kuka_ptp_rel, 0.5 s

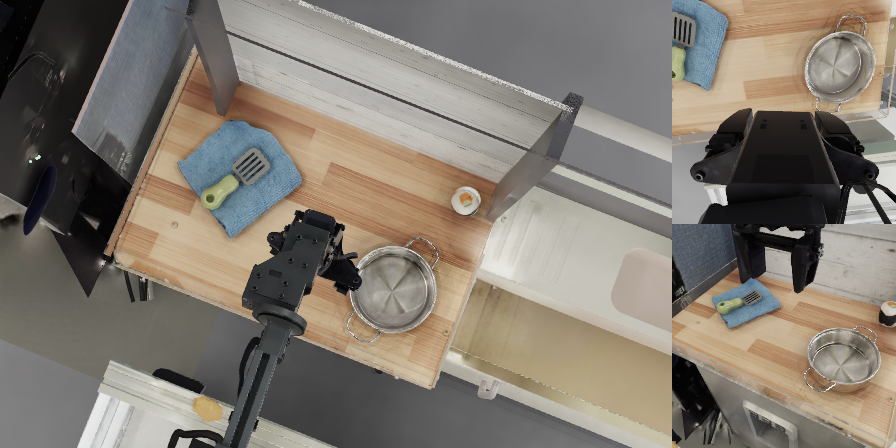R joints 5 -8 22 -3 75 9, 256 10 142, -3 -4 -100, -9 -99 4, 56. Camera 162 -45 1351, 12 4 -99, 39 -92 0

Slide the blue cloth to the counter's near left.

PTP_REL {A1 12.71, A2 6.25, A3 1.80, A4 -1.85, A5 -11.44, A6 24.39}
